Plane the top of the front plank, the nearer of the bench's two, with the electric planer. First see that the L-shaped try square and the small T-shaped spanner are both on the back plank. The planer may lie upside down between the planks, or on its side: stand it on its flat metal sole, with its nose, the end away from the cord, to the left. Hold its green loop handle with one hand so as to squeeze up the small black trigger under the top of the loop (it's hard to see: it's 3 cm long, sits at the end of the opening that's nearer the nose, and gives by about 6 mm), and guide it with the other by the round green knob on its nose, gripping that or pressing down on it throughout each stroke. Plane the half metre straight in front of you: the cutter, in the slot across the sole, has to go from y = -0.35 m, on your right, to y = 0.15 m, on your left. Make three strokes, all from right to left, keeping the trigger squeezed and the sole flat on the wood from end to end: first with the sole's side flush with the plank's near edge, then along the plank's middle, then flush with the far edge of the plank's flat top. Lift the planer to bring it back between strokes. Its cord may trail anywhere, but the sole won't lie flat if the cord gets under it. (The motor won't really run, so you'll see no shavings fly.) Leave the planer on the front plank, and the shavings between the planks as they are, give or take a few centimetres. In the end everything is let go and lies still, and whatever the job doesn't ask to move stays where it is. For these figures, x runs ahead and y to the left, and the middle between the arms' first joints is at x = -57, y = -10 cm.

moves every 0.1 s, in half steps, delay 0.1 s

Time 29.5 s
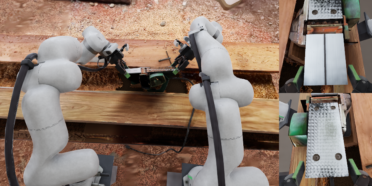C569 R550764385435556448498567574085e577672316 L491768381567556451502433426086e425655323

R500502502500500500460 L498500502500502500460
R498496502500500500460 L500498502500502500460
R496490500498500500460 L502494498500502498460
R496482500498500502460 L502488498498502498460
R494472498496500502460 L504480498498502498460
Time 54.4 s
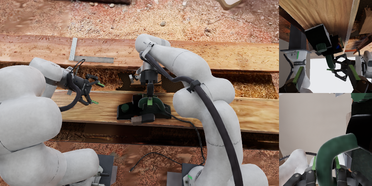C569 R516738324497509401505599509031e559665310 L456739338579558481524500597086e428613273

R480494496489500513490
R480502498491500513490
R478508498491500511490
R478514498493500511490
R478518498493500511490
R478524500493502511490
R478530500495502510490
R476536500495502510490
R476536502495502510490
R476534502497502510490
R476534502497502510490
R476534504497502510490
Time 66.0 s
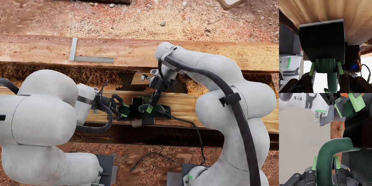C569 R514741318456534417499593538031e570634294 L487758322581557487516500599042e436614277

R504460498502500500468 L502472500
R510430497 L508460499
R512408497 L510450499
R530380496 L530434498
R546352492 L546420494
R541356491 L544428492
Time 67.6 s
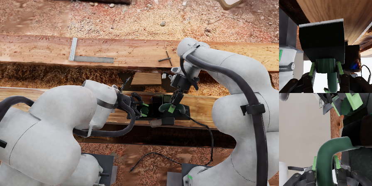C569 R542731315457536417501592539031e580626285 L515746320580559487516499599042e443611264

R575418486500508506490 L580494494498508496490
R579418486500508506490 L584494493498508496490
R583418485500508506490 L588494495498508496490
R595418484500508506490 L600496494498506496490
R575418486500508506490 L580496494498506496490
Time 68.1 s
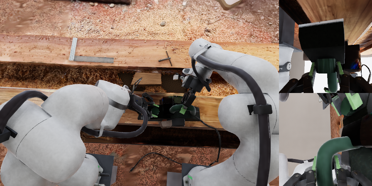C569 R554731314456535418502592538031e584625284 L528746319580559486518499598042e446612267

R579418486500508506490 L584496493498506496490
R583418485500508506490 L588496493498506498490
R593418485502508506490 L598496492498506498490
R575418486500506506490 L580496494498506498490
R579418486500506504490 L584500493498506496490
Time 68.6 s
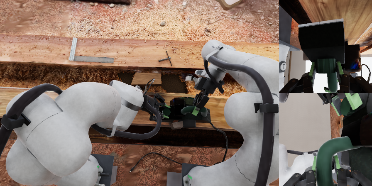C569 R570731312453535419502592538031e588625284 L544745317579559484520500598042e451614272

R583422487502506504490 L588502495498506496490
R589422487502506504490 L594504494
R597432488502506506490 L602512496
R602440490500506506490 L606520496
R578438494500504506490 L582520499
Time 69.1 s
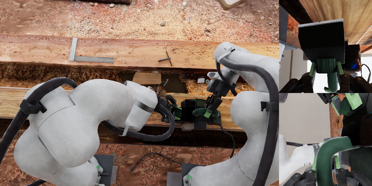C569 R583731310452536420504592539031e592625284 L557746316579558483522499598042e455617277

R562450499500504506490 L567532505
R550460504500502506490 L555542508
R539464507501500508490 L543546511
R533466507501500508490 L535546511
R525460506501500508490 L527540512
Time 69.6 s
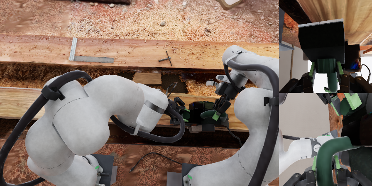C569 R593736308451535420505592538031e596627286 L567751314579558482523500597042e461621284

R517452507503500508490 L519534513
R513446507503500508490 L515528513
R510444505503500508490 L513524511
R510442505503500508490 L513524511
R510444505503500508490 L513524511
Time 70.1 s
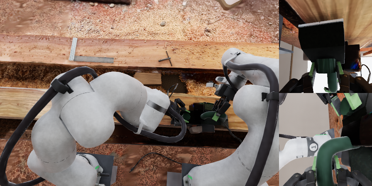C569 R594740309451535420505593538031e597630289 L568755314579558482523500597042e463625289

R508448503503500508490 L511528511
R508452503503500508490 L511530511
R508454503503500508490 L509532509
R508456503503500508490 L509532511
R508470501503500508490 L507530509
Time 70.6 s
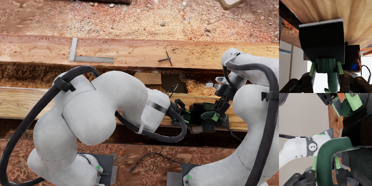C569 R595741309451535420505592538031e597630289 L569757314580558482522500597042e464626290

R508482499503500508490 L507528509
R508492497503500508490 L505528508
R508492497503500508490 L505528508
R508502497503500508490 L505530508
R508508497503500508490 L504530506
R508514495503500508490 L504532506
R508520495503500508490 L504532506
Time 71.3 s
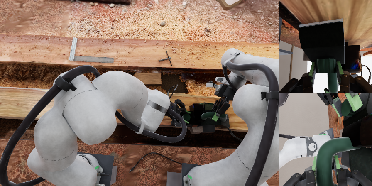C569 R595742309451535420505592538031e597630289 L569758314580557482522500597042e464626290

R508526495503500508490 L504532504
R507532493503500508490 L504534504
R507534493503500508490 L504534504
R507534493503500508490 L504534504
R507534493503500508490 L504534504
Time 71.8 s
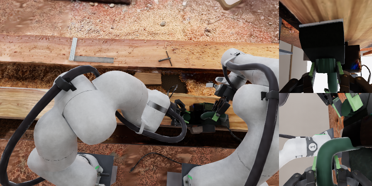C569 R595742309451535420505593537031e597630290 L569758314580557482522500598042e464626290

R507534493503500508490 L504534504
R507534493505500508490 L504534504
R507534493505502508490 L504534504
R507534493505502508490 L504534504
R507534493504502506490 L504534504
R507536493504500506490 L504534504
R482520499504504506490 L486522505500504500490
R458506505504506506490 L464504507
R437490513504506506490 L444490506
R413476521504506506490 L430478506
R399474522504506506490 L418480507
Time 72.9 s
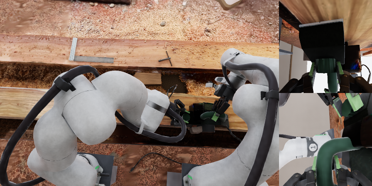C569 R593741309451534420504593537031e596631290 L567758314580558482522500598042e463626290

R397476518504506506490 L412480503
R401474516504508504490 L418482499
R402476510506508504490 L425484496
R404476506506508504490 L429484494498504496490
R402478502506510504490 L433486493500506496490
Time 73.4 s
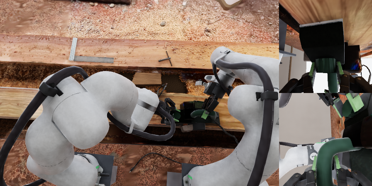C569 R580741311452533419503593536031e593630290 L555758316579559483521500598042e458622287

R398480498506510504490 L433488493500506494490
R396478502506510504490e475470468 L429488494500506494490
R386480501508512503490 L423488496500506496490
R384480499508510503490 L423490496500506496490
R388480503508510503490 L423488496500506496490
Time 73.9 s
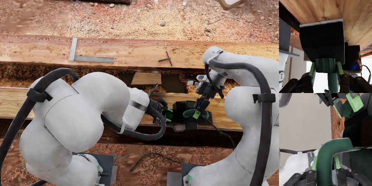C569 R570741311452533419503593536031e590629290 L544758316579559483521500598042e455619284

R392478505506510504490 L427490496500506494490
R394478506506510504490 L431492495500506494490
R396476508506510504490 L435494495500506494490
R397474512506510504490e478480478 L431492495500506496490e475488484
R381476512506510504490 L419494496500506494490
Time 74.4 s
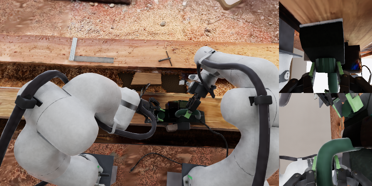C569 R559741312452533419503593536031e587629289 L533758317579559483521500598042e451617281

R376478508506510504490 L419496494500506496490
R378476508504510506490 L415492493500506494490e470488482
R368474511504512506490e472482480 L399490496500508494490e464486481
R352474510504512506490 L385492495500508494490
R364476507504508506490 L399494492500506494490
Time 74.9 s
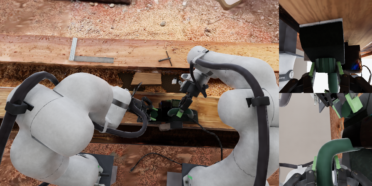C569 R546741313451534419504593537031e584628289 L521758318579559483521500598042e447615279

R382476501504508504490 L423496488500504496490
R394476506504510506490 L433494489500504496490
R396476504502510506490 L435494491500506496490
R390478505502510506490 L433496493498506496490
R388476505502510506490 L431496493498506496490
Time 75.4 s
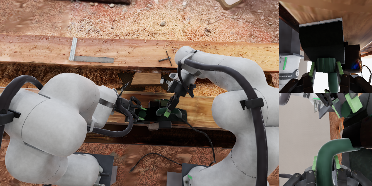C569 R534741313452535419504593538031e580628289 L509758318579559483521500598042e443614277

R386478505502510506490 L431498493500504496490
R388476507502510506490 L429496494
R389474513500508506490e478498496 L423492496e475496494
R377474514500510506490 L409492497
R375476512500508506490 L411492497
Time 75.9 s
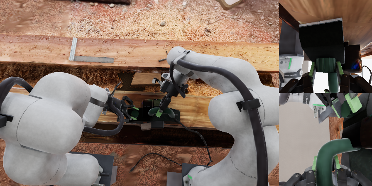C569 R524742313452535420504592538031e577629289 L499758318579559482522500598042e440613276

R377474516500510506490e472504500 L412492499
R369476519502510506490 L410494501
R361474521502510506490e468508503 L394490502e465496493
R345476520502510506490 L382492501
R361476519500508506490 L398494498
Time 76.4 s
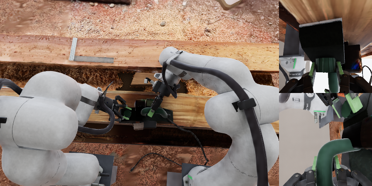C569 R510742313452536420504592539031e574630290 L485758319579559482523500597042e437613276

R383476515498508506490 L423496496
R395474516498510506490e476512506 L432494497e478502504
R381474518498510506490 L420496498e473504508
R370472524498510506490 L400492500e466504507
R349474522499510508490e463522513 L380490502498504496490e461504509
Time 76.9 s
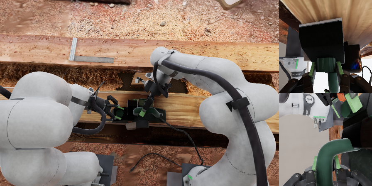C569 R505742313453536420504592539031e571631291 L480758319579559483522499598042e434613275

R355474522499510508490 L388492501498504494490
R376472524498510506490e469520511 L402490500498502494490e467506511
R372472526498512506490 L396488502496504494490
R356472528498512506490e463524513 L380486504496504494490e459508515
R362472529498512506490 L386486503495502492490
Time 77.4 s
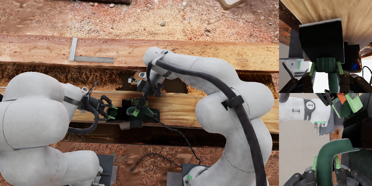C569 R494741313452536420504592539031e569633292 L469758319578561483523499597042e431613275

R384474525500510506490 L410488501495500490490
R500500500500500500490 L500500500500500500490
R500500500 L500500500
L498498500
L498498498
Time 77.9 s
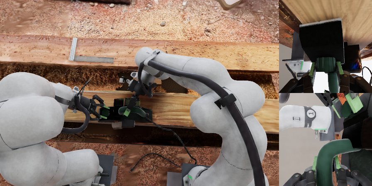C569 R486742314453536420503592539031e565635294 L461758319577561483522499598042e428613275

hold
R480494502 L484494501498502498490
R462488505500506502490 L472488502498504494490
R444482508498506504490 L462486503497504492490
R427476514498506506490 L452482504495504490490
R415476513498506506490 L444484504495502488490
R411476515498506506490 L444486504495502488490
R409478513500506504490 L446488504495502488490
R409478515500506504490 L444488506495502490490
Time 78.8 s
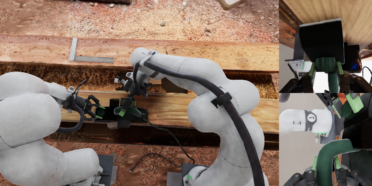C569 R480742313453536419503592539031e563637295 L454758319577561483522499598042e426613276

R407476519500508504490e477520508 L434484507495502490490e470512522
R391478519500508504490 L422486508495502490490
R391478515500508506490 L426488506495502488490
R399480512498508506490 L436490505495502488490
R405478512498508506490 L444490504495502490490
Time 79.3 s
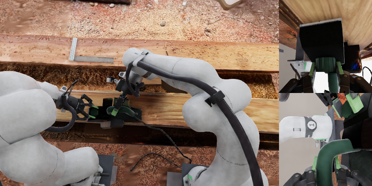C569 R470742314453536419503592539031e560640296 L445758320577561483522499598042e423614277

R407478515498508506490 L448492504495502490490
R409476519498508504490 L444490504495502490490
R414474523498508504490 L444488504495502490490
R419474521498508506490 L448488504497502490490
R429476516498508506490 L462490501497502490490
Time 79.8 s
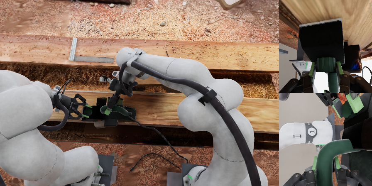C569 R462742315453536419503592539031e557644297 L437758321578561483522499598042e420615279

R437476515498508506490 L468488499497504490490
R437476511498508504490 L474490498495504492490
R435478509498508504490 L474492496495504492490
R433478509498508504490 L474494496495504492490
R428478506500508506490 L475496494495502492490
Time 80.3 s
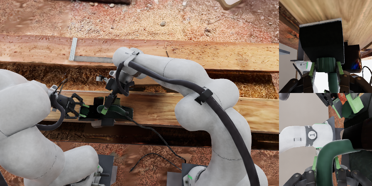C569 R458742315453536419503592539031e555646298 L433758321578561483522499598042e419616280

R432478507500508506490 L481498493495502492490
R438478507500508506490 L485498493495502490490
R443478509498508506490 L487496493495502492490
R445476510498508506490 L487496493495504492490
R447476512498508506490 L485494493495504492490
R500500500500500500490 L500500500500500500490
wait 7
R504470500500500502490 L504488500498500496490
R508440499500500504490 L508474499498498494490
R510418499 L510466499495498492490
R524384498 L526444498495498492490
R540352499 L540422499495498492490
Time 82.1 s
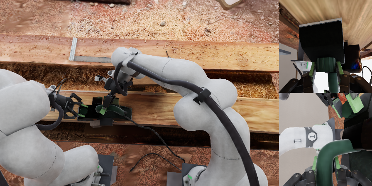C569 R457741315453536419503592539031e555645298 L432758322578560483522499598042e419616279

R538354497 L540424497495498492490
R560356495498500506490 L560428493495498492490
R576364492498500506490 L577436490495498492490
R571376490496500506490 L571450488494498494490
R581388489496500506490 L581460487494498494490
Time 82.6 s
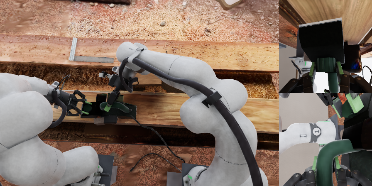C569 R465733317454537419504592540031e559640295 L440750323579560483522498597042e423613273

R588398491499500508490 L587470489496498494490
R596406492499502508490 L596476492496498496490
R602408494499502508490 L602480494
R602410494499502508490 L604482494
R602408494499502508490 L602482496
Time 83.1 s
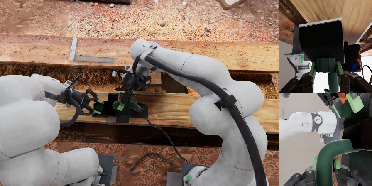C569 R483731318454536419504592539031e566634292 L458748324579558483522499597042e428611269

R572408492501502508490 L572482494
R570408492501502508490 L570482494
R574410494501502508490 L574482496
R586410495501502508490 L586484497
R570410494499502508490 L570484496
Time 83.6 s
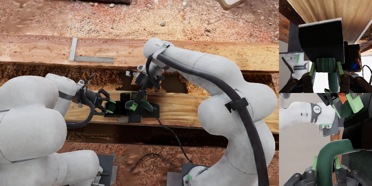C569 R497731318454536419504592539031e570631290 L472747324580558483522498597042e432611268

R574408494499502508490 L574482496
R576410496499502508490 L576484498
R588410497501502508490 L588484499
R568410495501502508490 L568484499
R572410496499502508490 L572484498
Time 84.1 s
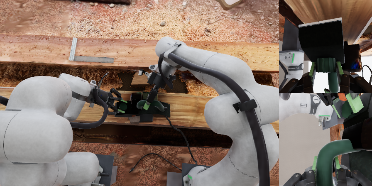C569 R511731319454536419504592539031e575629289 L486747325580558483522499598042e436611268

R576410496501502508490 L576484502
R588410499501502508490 L589484505
R572410498501504508490 L573484504
R576410500500504506490 L577486506
R580412500500504506490 L583488507
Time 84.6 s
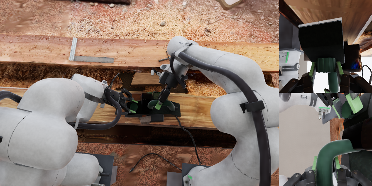C569 R525731319454536419503592539031e579628288 L500747325579559484521499598042e439611267

R592414501 L593492509
R574416500498504504490 L575494508
R578418500498504504490 L581496510496504496490
R582418501498504504490 L585496509498504496490
R594418502 L595498510
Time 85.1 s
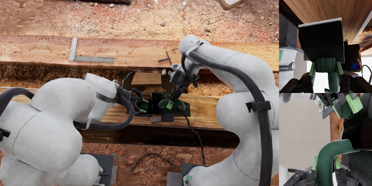C569 R540730320453535419503592539031e583627287 L515746325579559484521499598042e443612269

R576418502 L577496510
R580416502 L583496511
R585416505 L587496513
R597416506 L597496514
R577416506 L579496514
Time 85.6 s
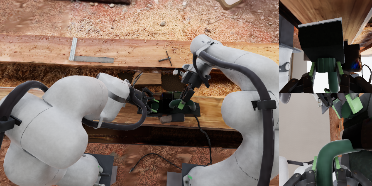C569 R553730320452535420503592539031e587627287 L528746326579559483522499598042e446613273

R583416505 L583496513
R585418507 L587498515
R597418508 L598498516
R579420508 L580500516
R583422509 L583502515496502498490
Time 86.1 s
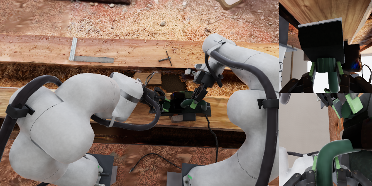C569 R569729320452536420504592540031e591627287 L544745326579558483523498597042e451616278

R587426511 L585506515
R593428511498500506490 L594508517
R603436510498500506490 L604516516
R607444509 L607524513494500498490
R585442509 L585524513494498498490
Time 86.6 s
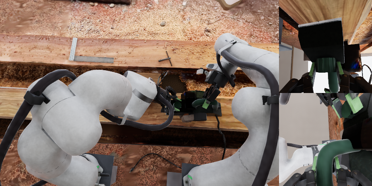C569 R582730321451536421504592540031e595629288 L557745327579559482524498597042e455619283

R571452510 L571534512494498496490
R559460509 L559542513494498496490
R547462510498496504490 L545546514
R539464509498496504490 L537546515
R529458508 L527540514
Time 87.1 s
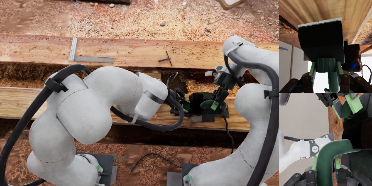C569 R593736321451535421504592538031e600633292 L568751327579558481524500597042e461625291

R521454508500498506490 L519536515
R517450507502498506490 L515530515
R515446507502498506490 L513528515
R512446505502498506490 L511526513
R512446505502498506490 L511526513
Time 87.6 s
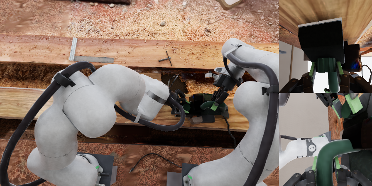C569 R594740321451535420504592538031e601636294 L569756327579558481524500597042e463628294

R512446505502498506490 L511526513
R512446505502498506490 L511528513
R512444505502498506490 L511526513
R512446505500498506490 L509526513
R512464503500498506490 L509528511
